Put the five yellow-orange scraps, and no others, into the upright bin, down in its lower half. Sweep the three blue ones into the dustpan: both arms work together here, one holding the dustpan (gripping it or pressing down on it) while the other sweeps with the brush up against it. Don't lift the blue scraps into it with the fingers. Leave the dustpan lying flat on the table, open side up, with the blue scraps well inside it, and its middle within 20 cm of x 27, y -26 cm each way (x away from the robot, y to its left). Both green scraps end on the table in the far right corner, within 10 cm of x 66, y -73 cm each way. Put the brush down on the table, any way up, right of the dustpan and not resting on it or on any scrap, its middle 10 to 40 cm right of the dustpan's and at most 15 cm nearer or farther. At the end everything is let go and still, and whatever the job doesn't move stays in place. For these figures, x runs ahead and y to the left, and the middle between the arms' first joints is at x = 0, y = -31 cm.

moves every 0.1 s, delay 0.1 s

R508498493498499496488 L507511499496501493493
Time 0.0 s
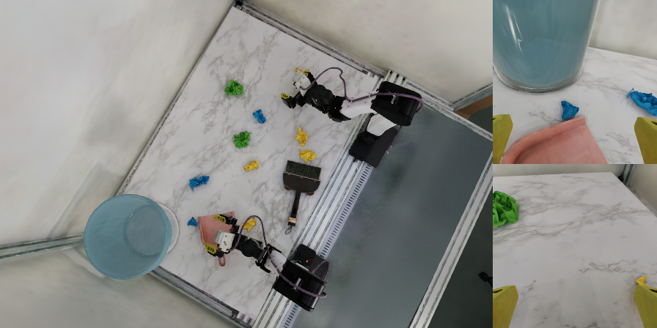C583 R544820379438545564568491572094 L466811233408521532531489595093

R516495487497497491488 L514522497492501486493
R508489474497488488493 L518520497491502484500
R496487463497480486500 L520513498491502485500
R481497456496472483500 L521511500492503485500
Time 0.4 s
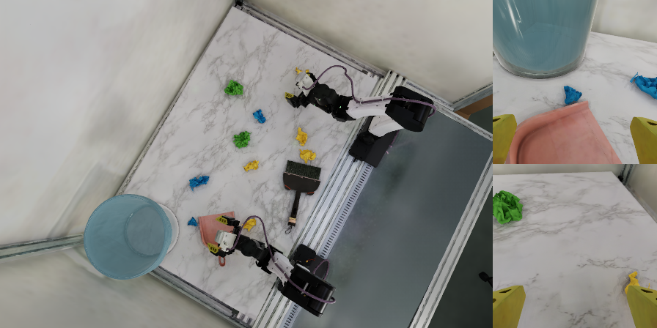C583 R547816375437548561565489575082 L469814232411532532530491595087

R470500455496468482500 L521510501491503485500
R467501456497467482500 L519507500492503485500
R467503455497466482500 L519504501492502485500
R469508454497466481500 L521503500492502484500
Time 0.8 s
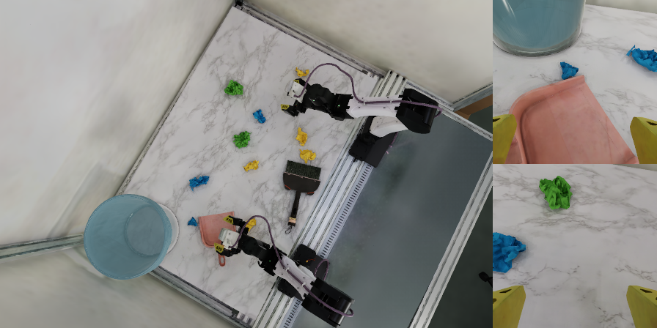C583 R538814363430560540539485591081 L476817232417546532533495594087

R471509454496466480500 L523504500491502484500
R472507454496466481500 L525504498491502483500
R473506454496466481500 L526503497490502482500
R476506454496466481500 L528501497490502481500
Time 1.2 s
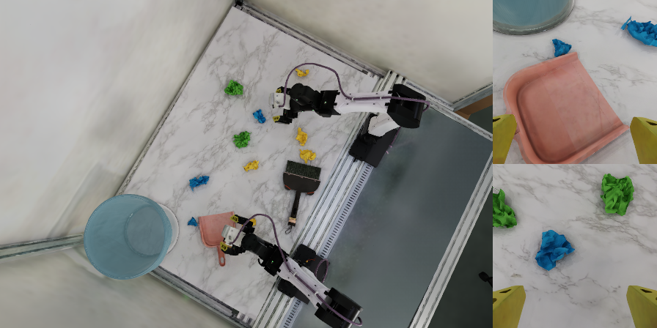C583 R526815352433572516506484598081 L482818232427560531536497593087

R478507453496466480500 L531500497489503480500
R481507453495466479500 L535500496488503479500
R483507453495465478500 L538501495488503477500
R484507454495466479500 L541500495487504475500
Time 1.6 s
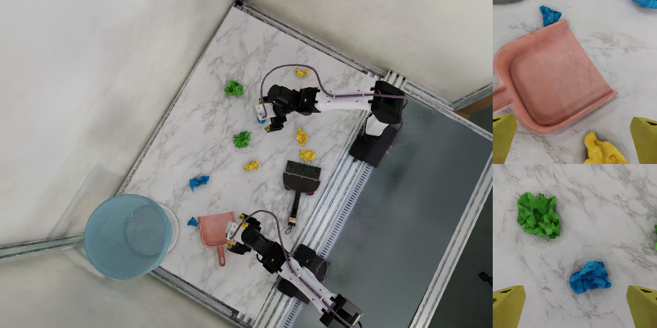C583 R515815340444582494473488596081 L490818233441576527540499591087

R485507455495467479500 L544501495486504473500
R483505461496472483500 L546503497485505471500
R479502468496477488500 L548504497485505470500
R492502478497485491500 L539501500488505475500
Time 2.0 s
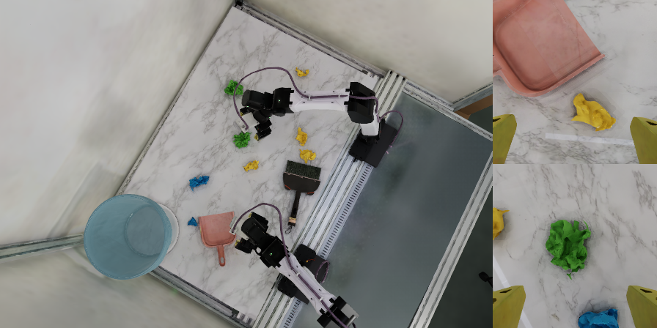C583 R502815330459589479446495584081 L500817234460590518545502589087

R504504485497491492500 L531498503491504480500
R513505489497494493500 L521497502494503487500
R511504490497496494500 L515497500497501492500
R507503491498496496500 L511497498498500494500
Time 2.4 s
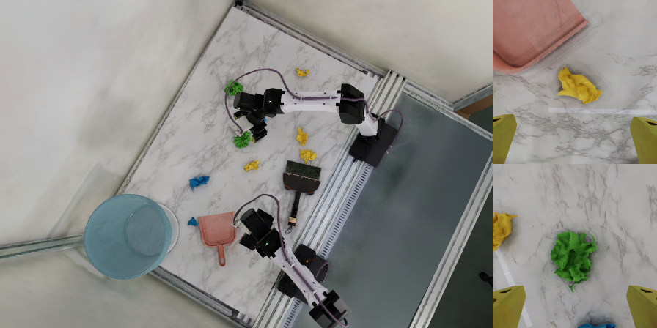C583 R500815327464590476440497580081 L506817236475596512549502587087

R506503491498497496500 L510497498499500495500
R504502492498497497500 L508496499499500496500
R503502494498498498500 L507496500500500497500
R502501497 L506496500
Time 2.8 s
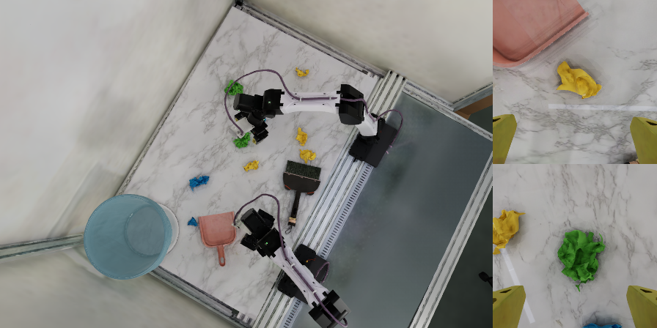C583 R501816325467590473438500578081 L508817235478597511549502587087

L504498500
L502498500
L500498501
hold
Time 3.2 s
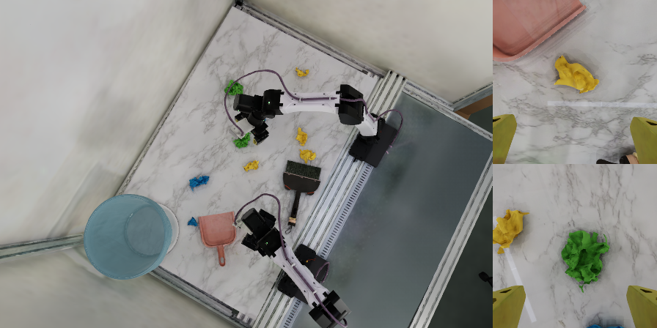C583 R501816325468590472437501578081 L509817235480597511549501587087

hold
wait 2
R498503500500503500500 L500499500500501500495
R496505500500506500500 L500500500500501500494
R496506499500507500500
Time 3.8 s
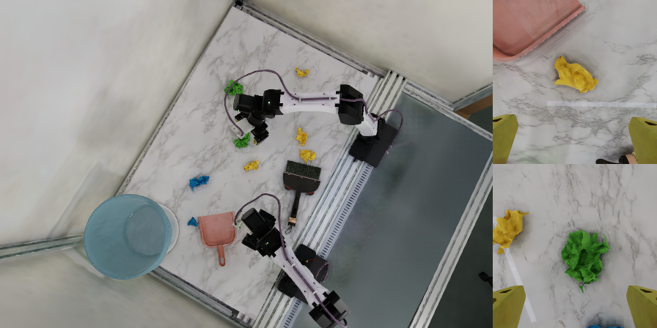C583 R501816325468590472437501578081 L509817235480597511549501587083

R495509499501510500500 L499503500
R494511500501512500500 L499506501
R495513502502512500500 L499507501
R494513504502512500500 L499510500
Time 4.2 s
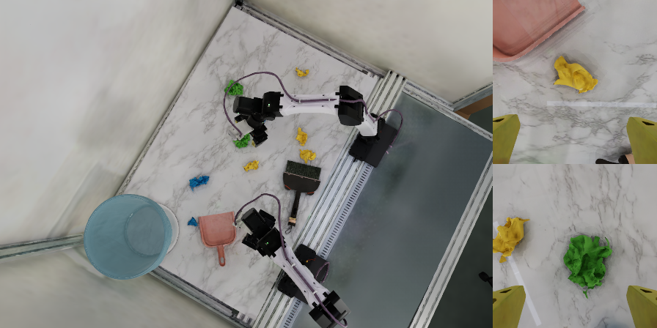C583 R501817323467590473441503581081 L509817235480597511549500587081

R493513505502513501500 L499513500
R493512505502512501500 L499514500
R494513504502511501500 L498517500
R494513504503511501500 L498519500
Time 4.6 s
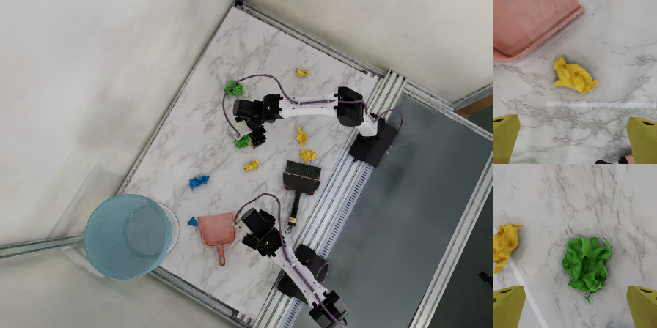C583 R500819322465590475448503585081 L509817236480597511549500587081

R494513504503510501500 L498518500
R495514505503509501500 L498518500
R495515505503509501500 L498518501
R496515506502508500500 L498518500
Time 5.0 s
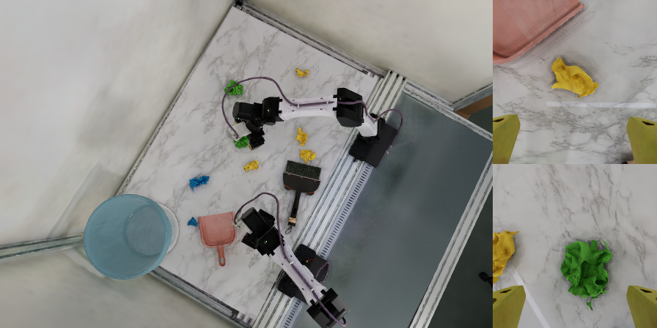C583 R499820322464590477452503588081 L509820236480597511549500587081

R496516506502507500500 L498518500
R497516505502507501500 L497518500500500500500
R497514505503506501500 L498517500
R497515505503506501500 L498518500
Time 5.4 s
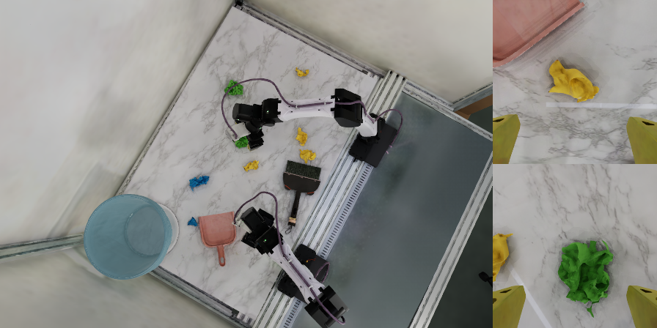C583 R498823322464591478455504589081 L508822236480597511549500587081

R496513505503505502500 L498518500
R497514506503505501500 L498518499
R498516506503505501500 L498518499
R498516506503504501500 L498518499
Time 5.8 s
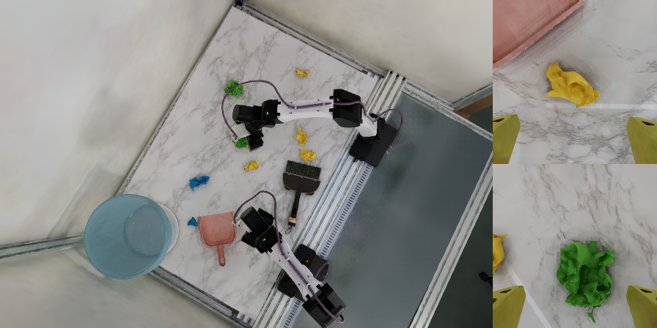C583 R498825322463591479456503590081 L508825237480597511549500587081

R498515505502504501500 L498517499
R498515505502504501500 L498518499
R498515505502504501500 L498518499
R499515505502504501500 L498518499
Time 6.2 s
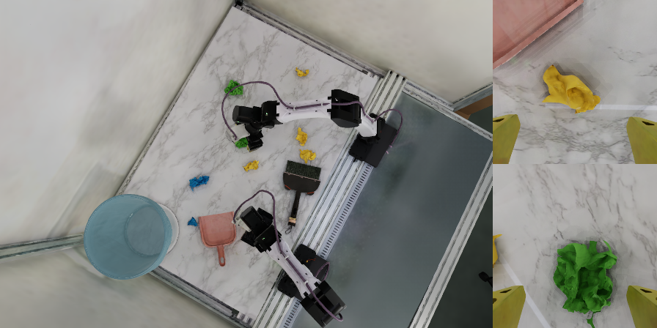C583 R498828322463591479456503590081 L508827237480597511549500587081

R499515505502504501500 L499518499
R499516505502504501500 L499518499
R498515505502504501500 L499517498
R498515505502504501500 L498518498
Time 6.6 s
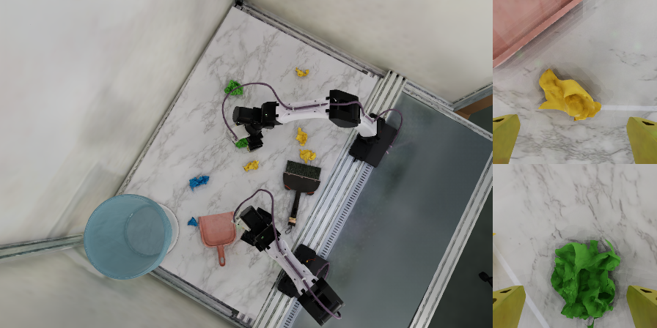C583 R498830322463591479456503590081 L507830237480597511549500587081

R499515505502504501500 L498518498499500500500
R499514505502504501500 L499518498
R499515504502504501500 L499518498
R499516505502504501500 L499518497
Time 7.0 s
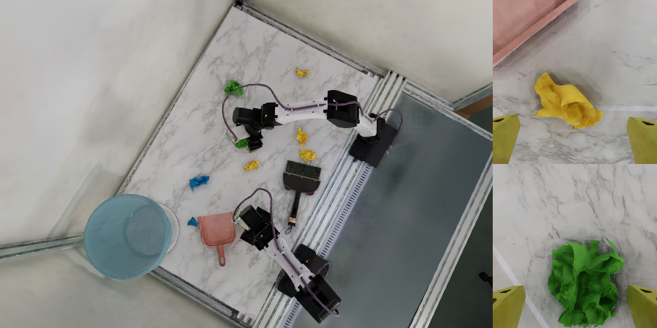C583 R498833322463591479456503590081 L507832238480597511549500587081

R499515505502504501500 L499517497
R499515504502504501500 L499517497
R499515504502504501500 L498517497
R500514505502504501500 L499517497
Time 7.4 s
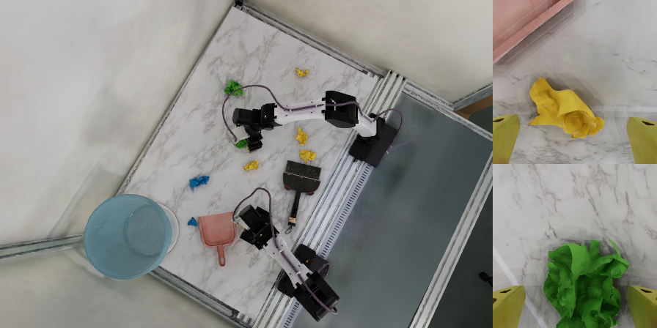C583 R497835322463590479457503590081 L507834238480597511549500587081

R500516504502504500500 L499518496
R501519504502504500500 L499518497
R502519504502504499500 L499516496
R500500500500500500500 L500500500500500500500
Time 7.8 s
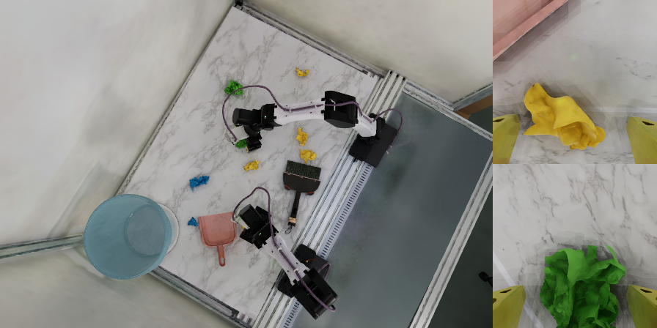C583 R496835322461590479457502590081 L506836239480597511549500587081

R500500500 L500500500
hold
hold
L500502498
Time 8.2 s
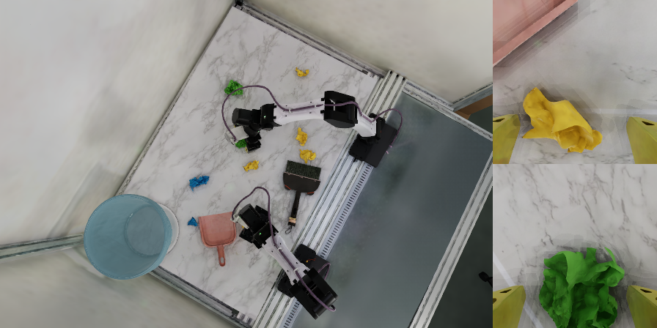C583 R496835322461590479457502590081 L506836240479597512549499587081

L500502497
L500502497
R500501500500500501495 L500502498500500500495
R500501500500500501495 L501502498500500500495
R500501500500500501492 L501502499500500500492
R500501500500500501492 L501502499500500500492
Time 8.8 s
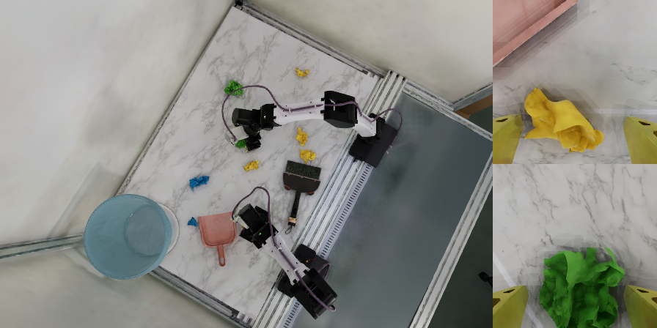C583 R496835322461590479457502590075 L506836240479597512549499587075

R500501500500500501492 L501502498500500500492
R500501500500500500492 L501502498500500500492
R500501500500500500492 L502502498499500499492
R500501500500500501492 L502502498499500499492
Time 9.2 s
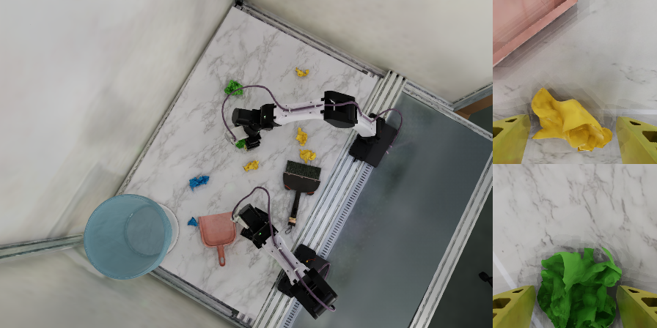C583 R496835322461590479457502590063 L506836240479597512549499587063

R500501500500500501492 L502502498499500500492
R500501500500500500492 L501502498500500500492
R502500500500500500492 L501502498499500500492
R502500500500500499492 L501502498500500500492
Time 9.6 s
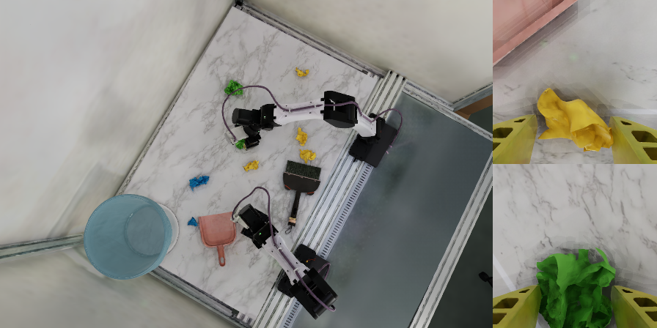C583 R495835322460589479456502590056 L506836239479597512549499587053

R502500500500500499495 L501501499500500500495
R502500500500500499495 L501501499500500500495
R510487502500500497506 L509489491497500497506
R518473503500500495500 L517476483494500495500
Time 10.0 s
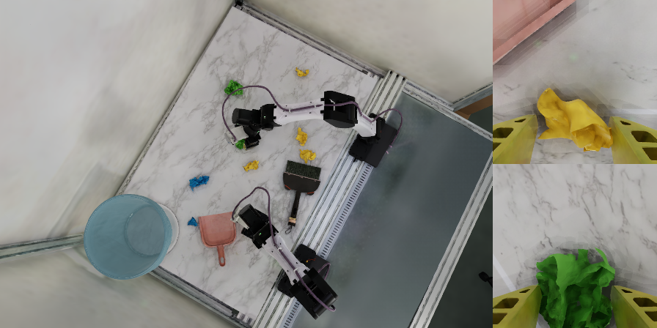C583 R495835322460589479456502590055 L506836239480597512549499587052

R520455508500501496500 L518458483494500496500
R517438513500503499500 L513443487497500498500
R506431532501509506506 L500433495501500503500
R496430553502515511500 L494432496502500506500
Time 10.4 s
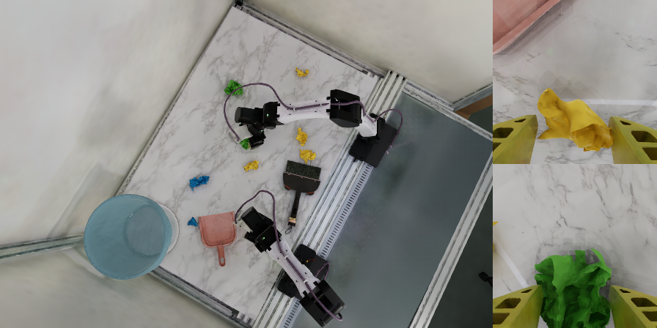C583 R501829322465591479457505590053 L510826235482598509549501587052

R492445576503522513500 L482429494502499509500
R491459588503527513500 L471424493504499513500
R493470592503530512500 L459420491505498516500
R493474593504531513500 L455419489506498519500
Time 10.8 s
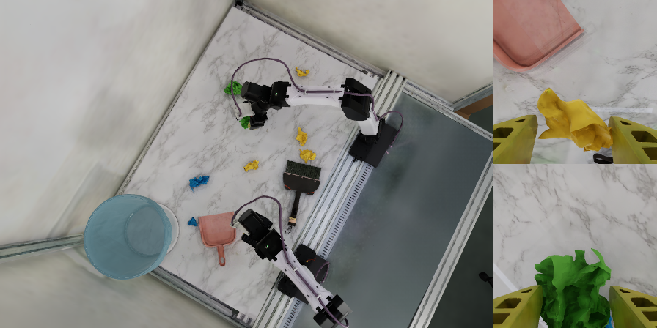C583 R501819343455589487475502597053 L504805236475596515548499588052

R494475593504531513500 L454419488505498519500
R494475594505531513500 L454419489505498520500
R493477595505532512500 L452419490505498520500
R492479597505532512500 L449423491505497519500
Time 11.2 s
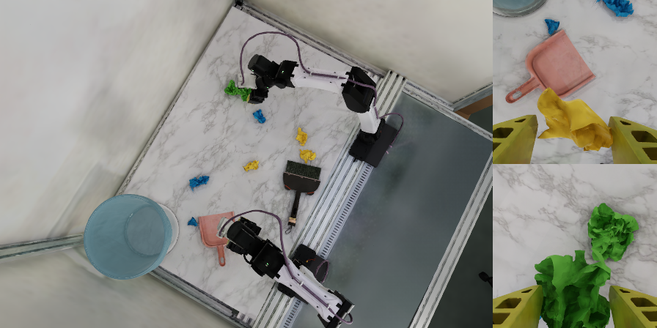C583 R503817370448585502504500600053 L489781234457588522544499590052

R490482599505532511500 L445428492505497519500
R492485599505533511500 L441429494506497519500
R494485600505533510500 L435433495507497520500
R496484599505533510500 L429435498508497521500
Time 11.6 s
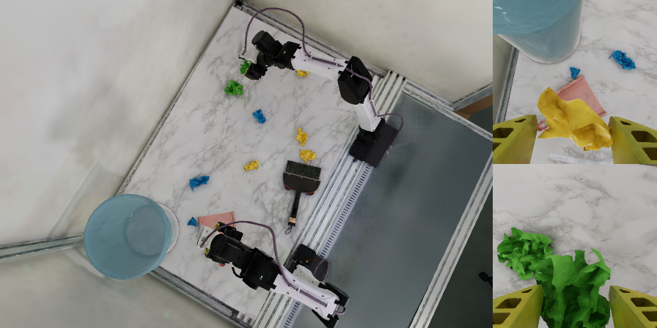C583 R502816397446582519533500594053 L472761230441578522538502593052

R494487595506530510500 L422445500508497521500
R495492589506528510500 L414448502508497522500
R493505571505521508500 L410460503508497521500
R491514556505516506500 L409468502507496520500
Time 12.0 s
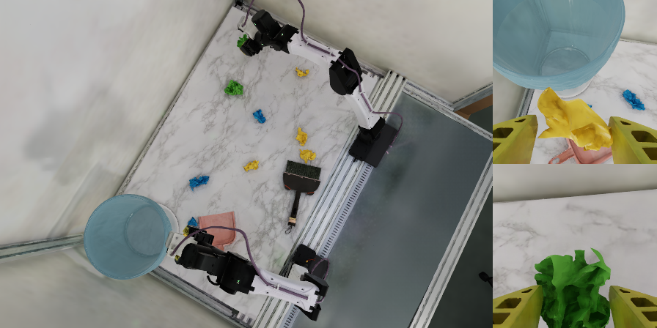C583 R500816423446577535556501583052 L449751228431569521531502595052

R489521540505511505500 L412476502507496519500
R487521532505508504500 L414478502506497518500
R489515528506506505500 L426477502506497517500
R489508527506506505500 L437476501505498516500
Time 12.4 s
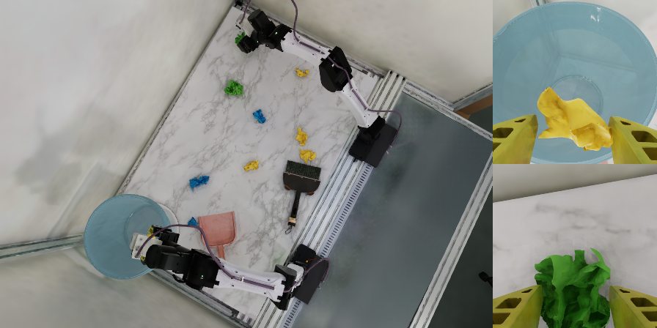C583 R497829430449578537561502579052 L423753228425564519526501597052

R491500525507506505500 L460474501504499514500
R491494524507505505500 L476472501504500513500
R495492522506505505500 L487472501503500511500
R497493519505505504500 L488472501503500511500
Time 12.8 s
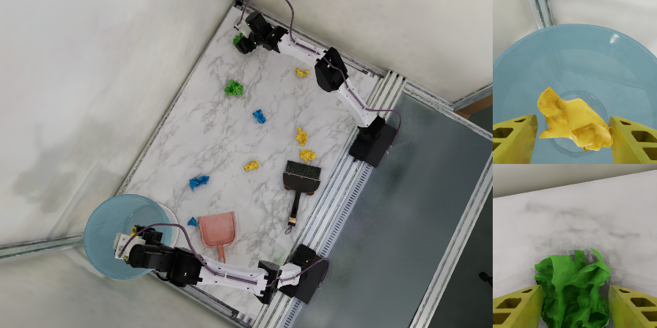C583 R495834432449577538561502579052 L413754228423561519524501597052

R498492518505505504500 L488472501503500511500
R498492518505505504500 L489475500503500510500
R498492518505505503500 L489479500503500509500
R499493518505505503500 L491487500502500506500
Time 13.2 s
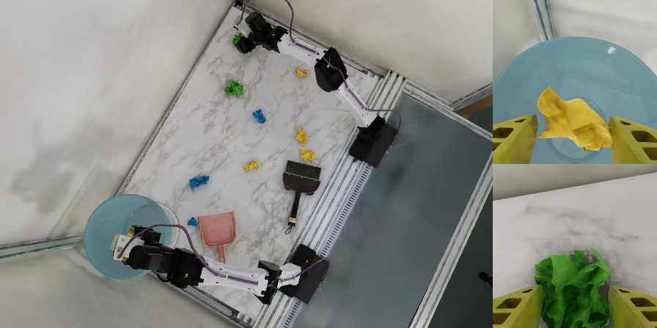C583 R495833433448576538561502579052 L412750228420556519524500597052

R500493516504505503500 L494494501501501504500
R502494512503504502500 L497498501
R501494509502503501500
R500495505 L501504500
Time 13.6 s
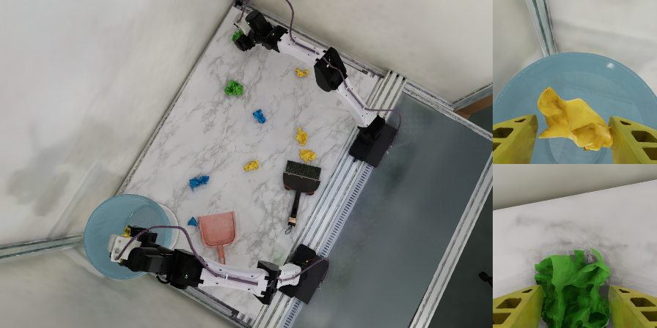C583 R495833436448574542564501577052 L410746229417551521524500597052

R498497501 L501505499
R499499498 L501505500
R499500497 L502505499
R499500497 L502504499
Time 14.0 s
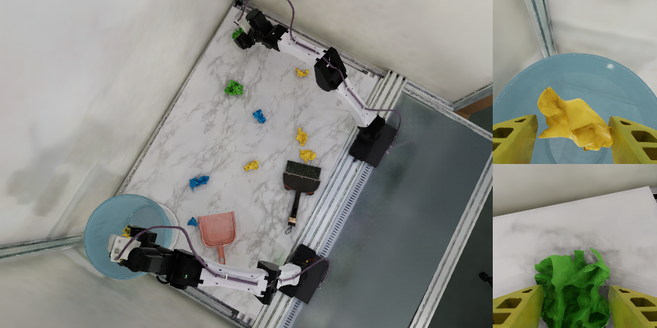C583 R495832438448573544565500576052 L410746229417551521525500597052

R499500497 L502503500
R499500497 L502497500
R499500497 L502495499
L502496500
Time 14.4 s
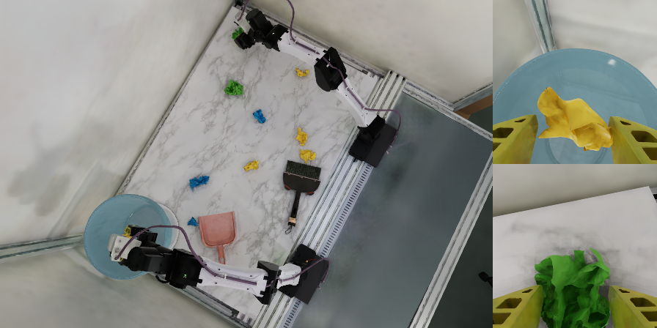C583 R495832438448573544565500576052 L410748229418553521525500597052

L502496500
R501500499500500500506 L502496500
L502496499
L502496500
L502496500
L502496499
L502496499
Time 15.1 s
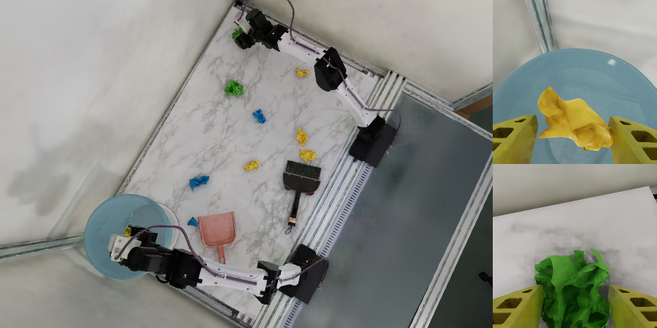C583 R495832438448573544565500576052 L410748229418553521525500597052

L502496500
R499497500 L502496500
R499495501 L501496499
R499495501 L501496499
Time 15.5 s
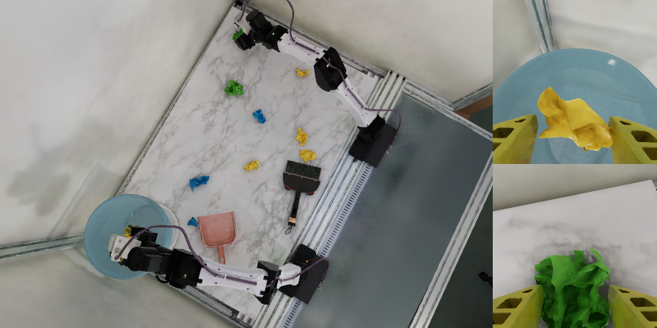C583 R495833437449574544565500576052 L410748229418553521525500597052

R499495501500500501524 L497509501500499498500
R499496500500500501524 L492523503499499495500
R504482496500499500513 L487539504498499492500
R508469492499499499500 L482556506497499489500
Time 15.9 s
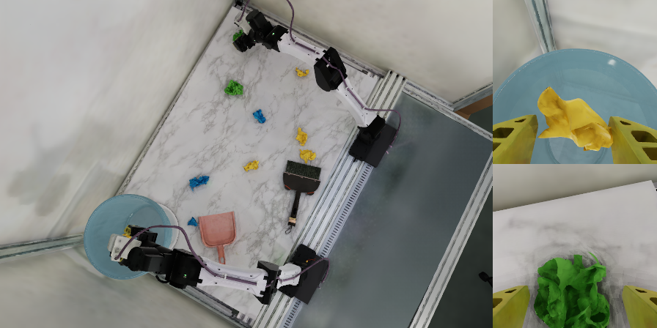C583 R495833437449574544565500576075 L410748229418553521525500597052

R514453486499497499500 L477572507497499485500
R517437482500494499500 L475582508496499483500
R534446470499488494500 L475583508496500483500
R549463461497482490500 L479577508496500484500
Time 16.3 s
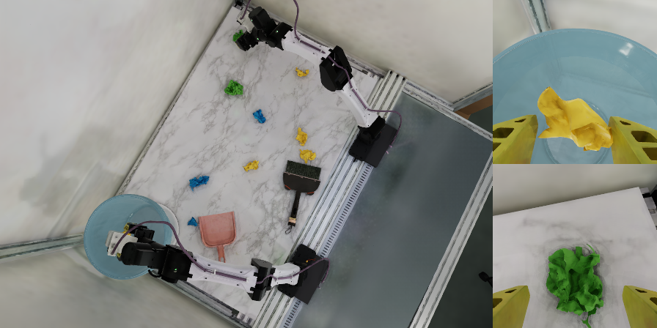C583 R499822434449574543564500577075 L405762230423561519525500597052

R566488451493478484500 L482570507497499486500
R574503449491477481500 L484569507497500486500
R576508446490476480500 L487570506497500486500
R576508443489475480500 L488571506497499486500
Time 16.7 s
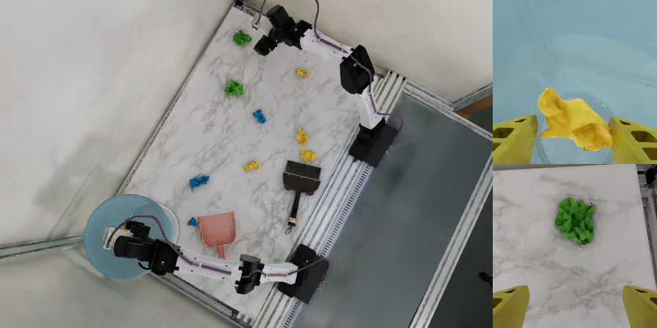C583 R522817420455584531550495587075 L398779232429569518525500597052

R575504442489474481500 L491573505497499485500
R576502441489474482500 L492572505497500486500
R574501442489476483500 L493570505497500487500
R572502443488477483500 L494568505497500487500
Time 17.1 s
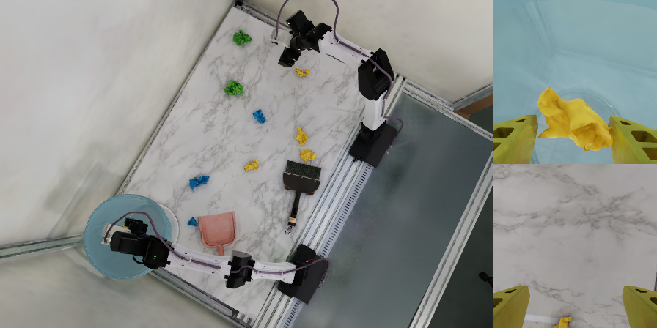C583 R541817408465592519533494594075 L395792232434574516525500597052

R559502452489481486500 L497554504498500489500
R549502459490486489500 L501543503498499491500
R532502469491490493500 L506534502498499491500
R520501477492493495500 L505530502499499492500
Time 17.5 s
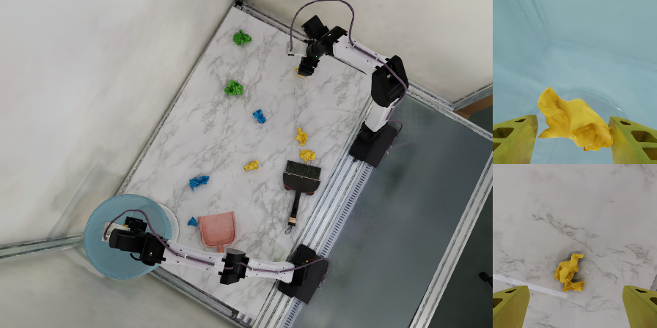C583 R557817398474596510520495598075 L393800233437576516525501597052

R512500483493495497500 L505530502499500492500
R510501485493496497500 L505531502498500492500
R509501485493496497500 L505531502498500492500
R509501485493497498500 L504524501499499494500
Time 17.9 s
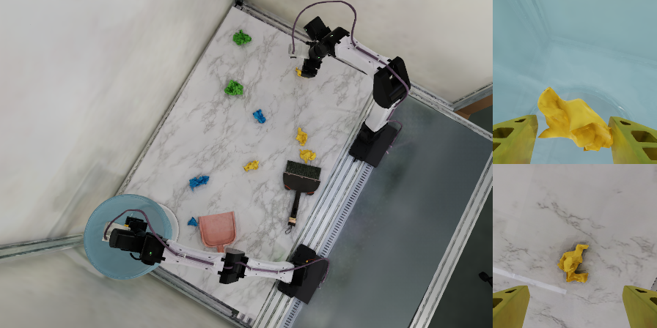C583 R559817397475596509517495598075 L393803233439578515525501597052

R508500486494498498500 L502510499
R506499489495498499500 L500498500
R504499492496499499500 L500497500
R502499495 L500496500
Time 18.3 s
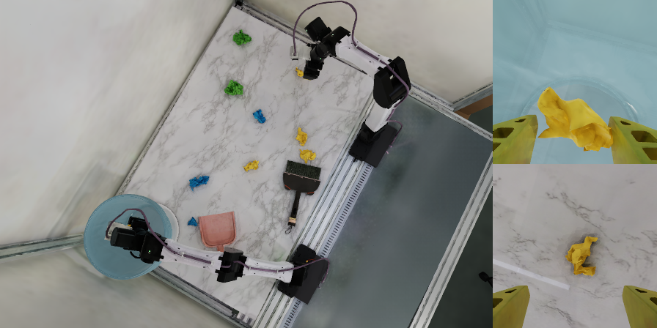C583 R561817394477597504514499599075 L394808233443581514524500597052

L500496499
L500497499
R498499502 L500497499
R498499502 L500496499
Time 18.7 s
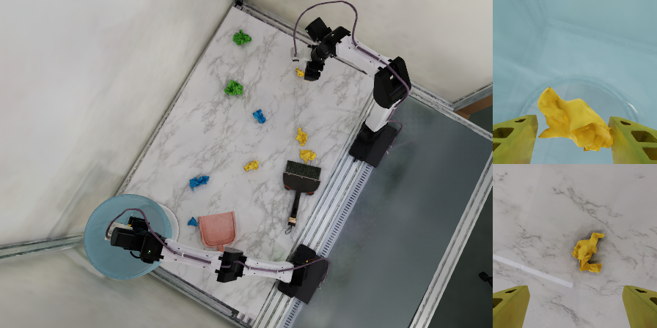C583 R562817392477597502514501599075 L394809233444581514524500597052

R498499502 L498491500
R498499502 L497488500500500504500
R498499502 L496486500501500504500
R498499502 L497486501501500504500
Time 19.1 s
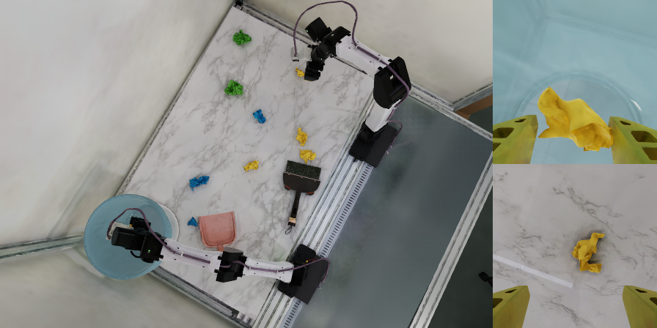C583 R562817392477597502514501599075 L395811232445582514524500597052

R498499502 L497486501501501504500
R498499502 L498487501501500503500
R498499502 L499491500
R498499502 L500498500
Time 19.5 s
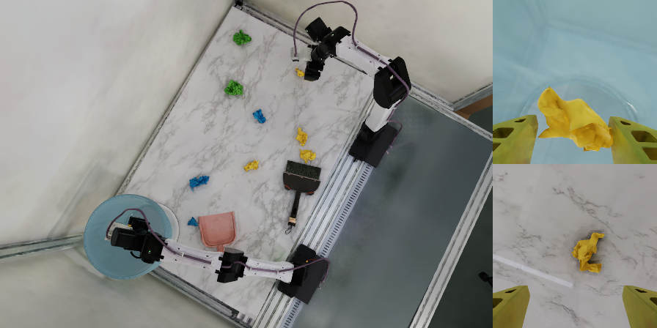C583 R562817392477597502514501599075 L394808233443581514524500597052

R498499502 L499501500
R499499502
R499499502
L501505500
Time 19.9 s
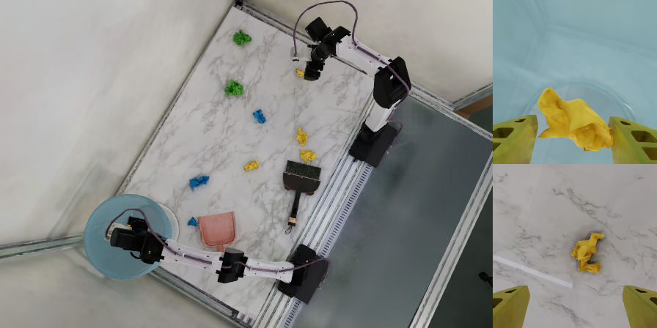C583 R562817393477597502514501599075 L394806233441580515524500597052

L502509499
L502509499
L502509499
L502509500
L502509500
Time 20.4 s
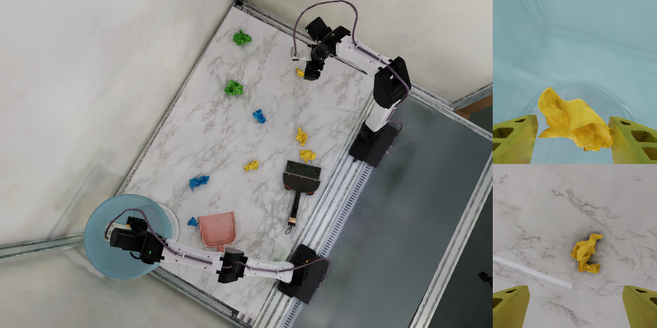C583 R562817393477597502514501599075 L393805233441579515524500597052

L502510500
L501511500
L501512499
L501511499
